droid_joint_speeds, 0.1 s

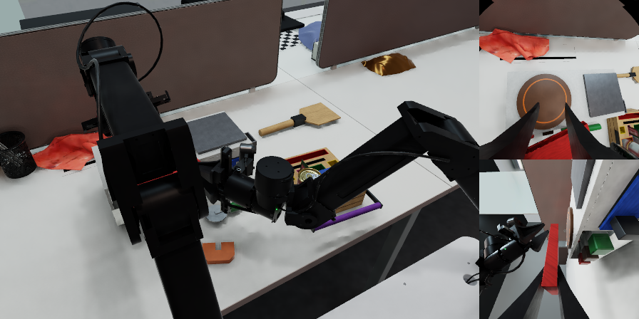R joints 57 135 84 53 27 88, 391 195 162, 84 54 3, 2 3 -100, 16. L joints 1 114 117 -53 11 0, 531 271 208, 57 -21 -80, -11 -98 17, 38. Camera -113 349 631, 68 -35 -65, -45 -89 0

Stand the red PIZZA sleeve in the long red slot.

[-0.51, -0.73, -0.98, 0.35, -1.32, 0.08, 1.00, 0.09, -0.36, -0.53, 0.26, 0.97, -0.51, 0.57]
